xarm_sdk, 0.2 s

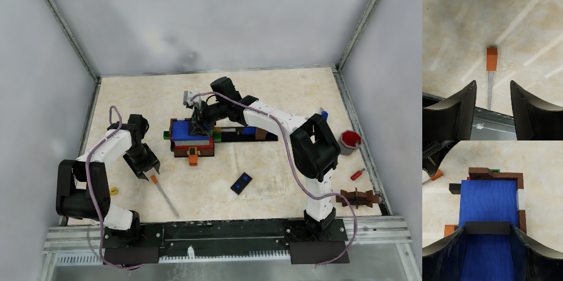R 339 98 162, 3 89 -45, 100 -3 2, 50. L 211 254 55, 3 -1 -100, 60 -80 3, 40. Camera -194 7 963, 51 2 -86, -2 -100 -4
right.set_servo_cartesian([339.4, 97.7, 161.7, 177.3, -63.0, 90.9])
right.set_gripper_position(470)
left.set_servo_cartesian([210.9, 254.2, 55.3, 178.5, -0.9, 36.9])
left.set_gripper_position(374)

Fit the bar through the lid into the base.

right.set_servo_cartesian([339.3, 96.6, 161.6, 176.8, -61.2, 88.9])
right.set_gripper_position(92)
left.set_servo_cartesian([208.6, 253.6, 43.2, 179.3, -0.5, 35.6])
left.set_gripper_position(379)
